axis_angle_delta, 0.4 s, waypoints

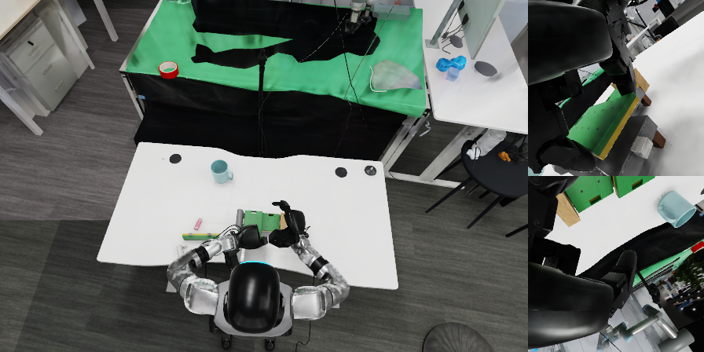R 337 -47 155, 31 75 -58, 83 8 55, 89, tips -15 31 131, -16 135 130, -48 45 63. L 274 34 71, 50 -1 -87, 1 100 0, 71, tips 2 -45 133, 0 -128 133, -40 -46 63. Camera -133 -16 1255, 51 1 -86, 5 -100 2

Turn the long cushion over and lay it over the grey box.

right position: 0.0 0.0 0.0; gripper: 9.5; thumb: 0.0 0.0 0.0; index: 0.0 -0.1 0.0
left position: 0.1 0.4 -1.3; rotation: -0.65 0.02 0.76 0.8; gripper: 2.8; index: 0.0 0.0 0.0
